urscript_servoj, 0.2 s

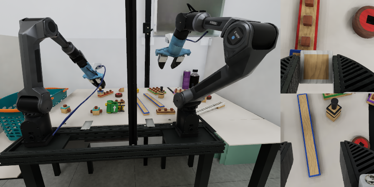R joints 14 41 -48 -7 60 11, 214 -258 236, 67 6 -74, 8 -100 -1, 46. L joints -14 101 -65 -34 32 46, 416 130 82, 43 -38 -82, -55 -83 10, 30. Camera -494 -54 318, 95 -8 -31, -9 -100 0
servoj([0.2420, 0.7087, -0.8422, -0.1245, 1.0513, 0.1910]) # right
rq_move(131) # right
servoj([-0.2358, 1.7598, -1.1293, -0.5995, 0.5530, 0.7968]) # left
rq_move(174) # left

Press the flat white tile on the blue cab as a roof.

rq_move(129) # right
servoj([-0.2319, 1.7690, -1.1342, -0.5855, 0.5108, 0.8625]) # left
rq_move(255) # left
